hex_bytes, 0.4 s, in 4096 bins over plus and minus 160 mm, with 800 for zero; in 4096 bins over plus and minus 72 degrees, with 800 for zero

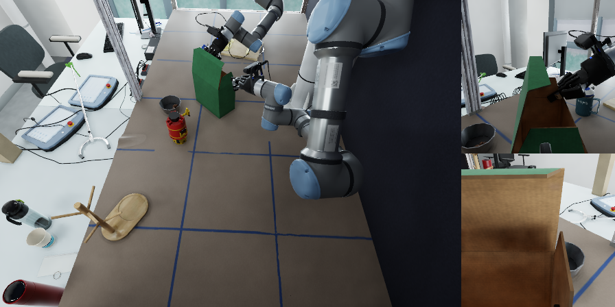R -136 796 1171, -60 58 -55, -68 0 73, 4. L 19 722 943, -64 31 70, 74 0 67, 0. Camera 1008, 1 82 57, 100 -1 0

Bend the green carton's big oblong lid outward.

7FC7FD806800800800FF68E77E1AA18187F87F1FFE
